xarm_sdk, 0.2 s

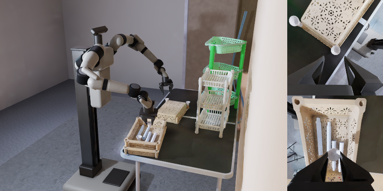R 447 -262 131, -3 26 -97, 99 15 0, 30. L 373 386 93, 22 -35 -91, -85 -53 0, 58. Camera 918 -1653 842, -32 88 -34, 94 34 0
right.set_servo_cartesian([446.7, -262.3, 131.5, 179.7, -14.9, 98.5])
right.set_gripper_position(283)
left.set_servo_cartesian([373.2, 385.7, 92.9, 179.8, -24.5, -57.7])
left.set_gripper_position(546)

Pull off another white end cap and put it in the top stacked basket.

right.set_servo_cartesian([436.3, -298.8, 133.0, 179.6, -14.0, 98.4])
right.set_gripper_position(0)
left.set_servo_cartesian([376.9, 382.6, 96.6, 180.7, -25.3, -58.4])
left.set_gripper_position(541)
